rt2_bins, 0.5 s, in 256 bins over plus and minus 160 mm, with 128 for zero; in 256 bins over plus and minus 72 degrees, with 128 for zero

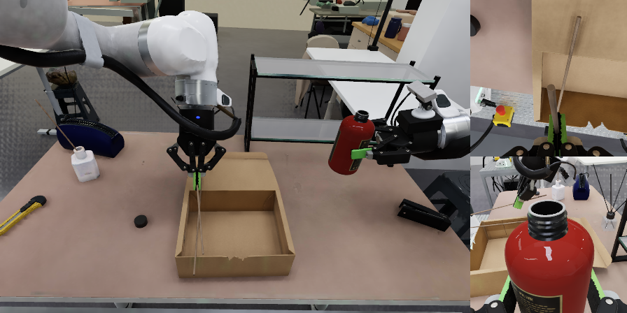R 421 -261 221, 8 96 -26, 100 -8 0, 70. L 353 86 150, -51 -1 -86, 16 -98 -8, 3. Camera -54 20 554, 78 -3 -62, 0 -100 4

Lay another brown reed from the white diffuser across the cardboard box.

0 128 128 128 128 128 128 169 120 104 82 120 138 118 255
